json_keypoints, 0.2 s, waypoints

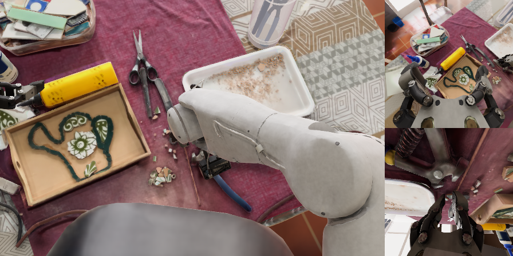R 452 20 12, 15 10 -98, -53 85 0, 16. L 462 355 267, 81 -19 -55, -24 -97 -2, 120. Camera 163 -22 932, 32 3 -95, 10 -99 0
{"right": {"points": [433.3, 8.4, 129.5, 461.3, 5.1, 11.5, 442.1, 35.7, 11.6]}, "left": {"points": [364.5, 377.8, 333.8, 445.4, 287.3, 266.2, 478.6, 423.4, 268.8]}}

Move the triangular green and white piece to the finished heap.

{"right": {"points": [432.7, 8.9, 129.0, 456.6, 11.4, 10.9, 445.0, 29.8, 11.0]}}
